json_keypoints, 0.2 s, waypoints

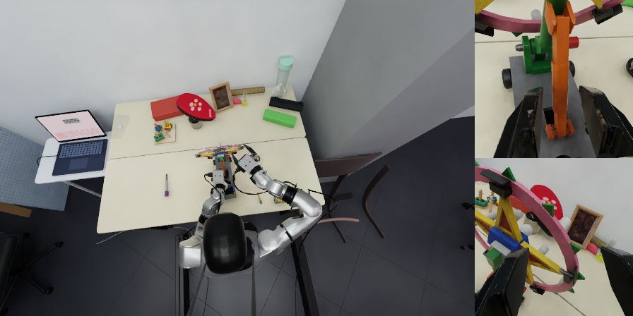R 368 -68 264, 86 50 -13, 51 -78 36, 60. L 355 16 80, 90 -17 -41, -13 -98 11, 30. Camera 45 -41 994, 38 -2 -93, -9 -100 -2
{"right": {"points": [265.6, -127.9, 279.4, 348.0, -36.7, 249.5, 388.7, -98.9, 278.6]}, "left": {"points": [247.0, 35.6, 128.6, 351.4, -8.9, 82.4, 358.0, 39.9, 76.9]}}

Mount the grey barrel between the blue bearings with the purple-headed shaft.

{"right": {"points": [260.7, -133.5, 279.3, 341.4, -41.0, 248.5, 383.5, -102.8, 277.5]}, "left": {"points": [239.6, 38.3, 132.1, 342.4, -14.6, 86.8, 351.8, 47.7, 79.7]}}
